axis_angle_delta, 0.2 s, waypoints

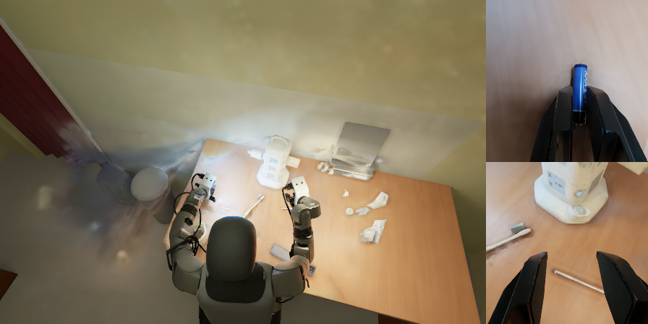R 348 -191 152, 68 28 -68, 38 -93 -1, 38. L 425 147 11, 62 -25 -75, -44 -90 -6, 10. Camera -128 -25 1074, 56 3 -83, 5 -100 0

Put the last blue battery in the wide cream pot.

right position: 0.0 0.0 0.0; gripper: 3.9
left position: -0.5 0.0 1.5; rotation: 0.31 0.71 0.63 0.9; gripper: 0.0
